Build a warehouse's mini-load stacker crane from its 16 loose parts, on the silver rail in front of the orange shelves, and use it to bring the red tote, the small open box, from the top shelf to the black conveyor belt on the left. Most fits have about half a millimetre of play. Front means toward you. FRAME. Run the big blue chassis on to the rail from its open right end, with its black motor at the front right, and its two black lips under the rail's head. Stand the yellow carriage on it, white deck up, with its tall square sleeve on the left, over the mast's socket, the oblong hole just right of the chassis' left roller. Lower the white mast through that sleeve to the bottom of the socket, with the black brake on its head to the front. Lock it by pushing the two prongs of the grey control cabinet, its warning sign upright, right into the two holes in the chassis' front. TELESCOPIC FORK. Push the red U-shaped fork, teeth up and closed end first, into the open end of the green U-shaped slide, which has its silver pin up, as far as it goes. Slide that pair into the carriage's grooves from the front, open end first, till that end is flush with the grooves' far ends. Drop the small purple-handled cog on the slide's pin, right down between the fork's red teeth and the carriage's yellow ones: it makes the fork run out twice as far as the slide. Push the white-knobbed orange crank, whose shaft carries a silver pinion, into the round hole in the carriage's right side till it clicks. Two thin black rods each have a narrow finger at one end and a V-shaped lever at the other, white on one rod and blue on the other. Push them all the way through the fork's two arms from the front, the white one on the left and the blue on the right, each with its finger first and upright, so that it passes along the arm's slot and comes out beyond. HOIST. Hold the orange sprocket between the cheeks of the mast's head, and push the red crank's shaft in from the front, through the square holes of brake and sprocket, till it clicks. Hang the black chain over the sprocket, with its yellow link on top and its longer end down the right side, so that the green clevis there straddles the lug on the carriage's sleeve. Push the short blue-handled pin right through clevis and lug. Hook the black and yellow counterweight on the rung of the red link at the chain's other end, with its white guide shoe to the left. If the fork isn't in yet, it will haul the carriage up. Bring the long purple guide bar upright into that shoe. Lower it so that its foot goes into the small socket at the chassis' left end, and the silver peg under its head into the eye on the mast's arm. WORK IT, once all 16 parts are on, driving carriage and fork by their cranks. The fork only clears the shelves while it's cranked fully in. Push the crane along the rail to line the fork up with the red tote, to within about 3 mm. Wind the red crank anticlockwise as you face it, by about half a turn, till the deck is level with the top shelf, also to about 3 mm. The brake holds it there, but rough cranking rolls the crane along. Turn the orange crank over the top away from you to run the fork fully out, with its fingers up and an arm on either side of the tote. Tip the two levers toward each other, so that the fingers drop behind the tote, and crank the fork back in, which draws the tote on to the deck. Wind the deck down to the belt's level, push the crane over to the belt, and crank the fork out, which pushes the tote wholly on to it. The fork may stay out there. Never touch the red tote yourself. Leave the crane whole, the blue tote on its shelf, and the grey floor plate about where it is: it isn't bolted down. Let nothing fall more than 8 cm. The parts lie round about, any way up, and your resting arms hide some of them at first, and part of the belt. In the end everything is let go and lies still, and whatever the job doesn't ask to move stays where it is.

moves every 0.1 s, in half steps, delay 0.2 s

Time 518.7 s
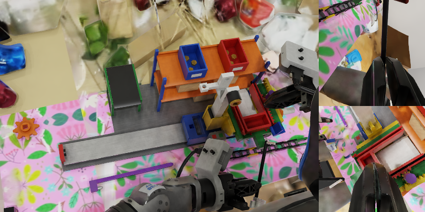C563 R565647325439579495519521596000e620602296 L564661293592528527536414463005e489630255

R488510510520478486500 L507484509487482476495
R492512510517482489500 L506486506489486479495
R490512511516482491500 L507486505489486479495
R489510513516482491500 L507488505489486479495
R491510514516484491500 L505488504490488479495
